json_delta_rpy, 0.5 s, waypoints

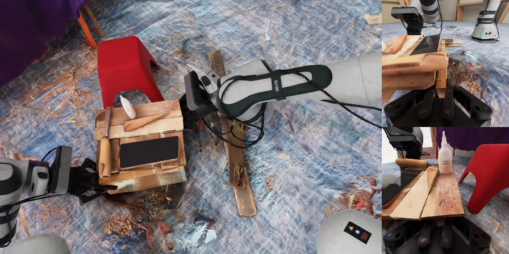R 510 89 63, -2 83 -55, 100 1 -1, 24. L 323 274 62, 2 -82 -57, -100 -2 -1, 24. Camera 13 9 856, 51 2 -86, -9 -99 -8

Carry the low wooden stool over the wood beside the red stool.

{"right": {"position": {"x": -0.4, "y": 0.7, "z": -2.1}, "rotation": {"roll": 0.0, "pitch": -0.6, "yaw": 0.6}, "grip": 0.00}, "left": {"position": {"x": 1.4, "y": 0.9, "z": -1.1}, "rotation": {"roll": 0.0, "pitch": 0.1, "yaw": 0.1}, "grip": 0.00}}
